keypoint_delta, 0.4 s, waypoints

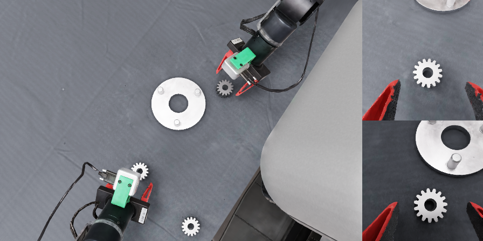R 121 726 249, -49 77 -40, -64 0 77, 65. L -105 715 4, 22 76 61, 94 -1 -33, 65. Camera 784, 0 98 20, 100 0 0

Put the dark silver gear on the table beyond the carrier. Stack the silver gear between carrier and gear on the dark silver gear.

R491536492498499502503501495 L505543526495500501504499499
